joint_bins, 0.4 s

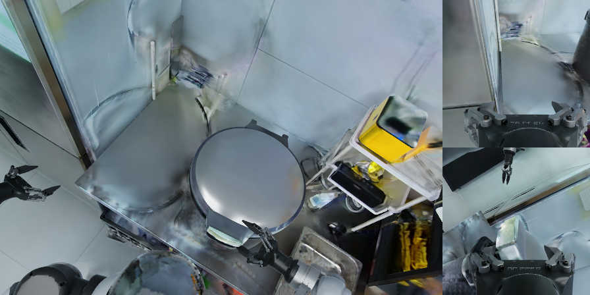R joints -110 48 82 137 27 33 -65, 264 -165 347, 40 89 -20, 48 -2 88, 88. L joints 143 -53 -112 -122 -53 34 51, 298 448 264, 74 -33 -59, -39 -92 2, 102. Camera -1 -4 1196, 53 -5 -85, 22 -96 19

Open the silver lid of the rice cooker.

154 91 153 119 174 93 134 219 128 128 128 128 128 128 128 255
